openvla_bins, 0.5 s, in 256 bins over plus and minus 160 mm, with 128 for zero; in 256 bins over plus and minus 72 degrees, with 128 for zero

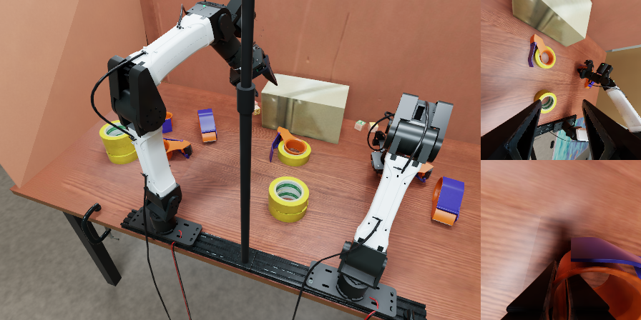R 479 47 1015, 12 53 84, 99 -3 -13, 12. L 66 -201 825, 61 47 64, 79 -36 -50, 58. Camera 733, 0 -74 -67

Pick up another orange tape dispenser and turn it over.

127 112 123 132 127 128 0 152 127 152 131 125 112 146
